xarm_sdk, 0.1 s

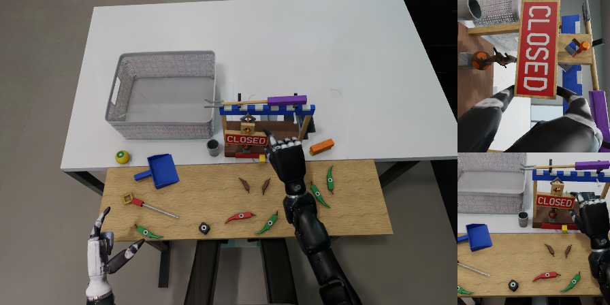R 535 -96 177, 89 44 -15, 18 -1 98, 43, tips 2 84 169, 2 144 186, -10 96 122, -27 101 119, -48 106 117. L 320 257 169, 66 -75 7, 63 60 49, 95, tips -7 73 166, -6 181 169, 7 109 114, 24 112 115, 42 111 114. Camera 146 -12 862, 45 2 -89, -4 -100 -4
right.set_servo_cartesian([534.7, -95.6, 176.6, 98.8, -5.0, 115.5])
right.set_gripper_position(393)
right.move_thumb(2.3, 84.4, 168.5)
right.move_index(1.9, 144.4, 186.3)
right.move_middle(-10.4, 95.9, 121.6)
right.move_ring(-27.2, 101.2, 119.3)
right.move_little(-47.9, 105.7, 117.2)
left.set_servo_cartesian([320.5, 256.8, 169.3, 82.1, 60.1, 34.7])
left.set_gripper_position(850)
left.move_thumb(-6.5, 73.1, 166.4)
left.move_index(-5.6, 181.0, 168.6)
left.move_middle(6.6, 109.4, 114.1)
left.move_ring(24.3, 112.2, 115.2)
left.move_little(42.3, 110.8, 113.8)

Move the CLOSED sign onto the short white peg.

right.set_servo_cartesian([534.9, -95.8, 176.5, 98.8, -5.1, 115.5])
right.set_gripper_position(0)
right.move_thumb(2.3, 84.0, 168.6)
right.move_index(1.9, 144.6, 186.3)
